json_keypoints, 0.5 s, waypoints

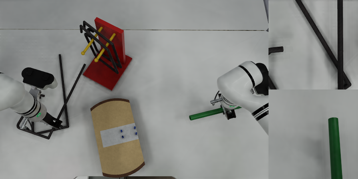R 378 -319 62, 6 -24 -97, -97 -24 0, 18. L 326 262 48, -6 -6 -100, -34 -94 8, 8. Camera 156 -1 864, 34 -1 -94, 0 -100 1
{"right": {"points": [370.2, -290.6, 178.3, 395.9, -314.9, 62.1, 359.1, -323.8, 62.0]}, "left": {"points": [332.9, 269.9, 167.8, 321.3, 248.9, 49.3, 331.1, 275.6, 47.1]}}

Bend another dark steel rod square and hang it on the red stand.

{"right": {"points": [370.3, -290.3, 178.2, 387.5, -316.8, 62.0, 368.0, -321.5, 61.9]}, "left": {"points": [299.5, 160.7, 195.3, 287.8, 152.0, 75.8, 303.8, 164.0, 75.0]}}
